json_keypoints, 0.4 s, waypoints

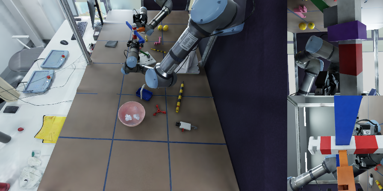R 414 -75 350, -5 100 -1, -1 -1 -100, 44. L 475 -4 286, -5 -100 0, 100 -5 -1, 57. Camera 360 1117 1016, 3 -58 -82, -100 -4 -2
{"right": {"points": [419.5, -194.6, 350.7, 414.3, -74.6, 382.2, 413.6, -75.0, 317.8]}, "left": {"points": [481.1, 115.9, 286.3, 513.6, -5.9, 285.9, 436.7, -2.0, 286.4]}}

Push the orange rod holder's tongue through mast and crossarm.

{"right": {"points": [374.7, -197.3, 349.3, 400.9, -80.1, 381.4, 400.6, -80.3, 316.2]}, "left": {"points": [481.1, 115.8, 286.3, 513.7, -5.9, 286.0, 436.5, -2.1, 286.3]}}
